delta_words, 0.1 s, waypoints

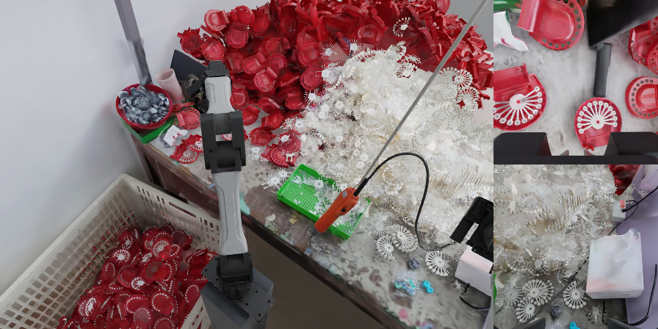R 497 643 297, 44 69 58, 80 0 -60, 74. L -74 773 781, -13 92 36, 71 -17 68, 18. Camera 1302, 0 78 63, 100 0 0

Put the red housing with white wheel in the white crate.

R right 0 tipaway 0 L down 18 away 5 tipnear 1 ccw 1 open 1
